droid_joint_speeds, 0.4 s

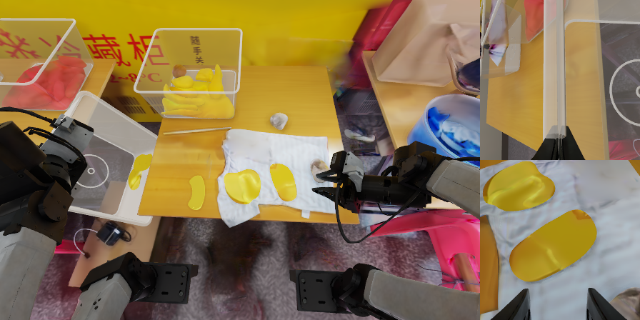R joints -24 86 39 -48 -54 -96, 235 -186 68, 28 76 -58, 93 -36 -1, 38. L joints 28 49 31 -11 -20 59, 238 420 181, 56 68 -46, -2 -55 -83, 3. Camera 58 -4 547, 44 4 -90, 4 -100 -2

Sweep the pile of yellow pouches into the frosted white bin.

[0.00, 0.00, -0.01, 0.01, 0.00, 0.00, 0.62, 0.00, 0.00, 0.00, 0.00, 0.00, 0.00, 1.00]
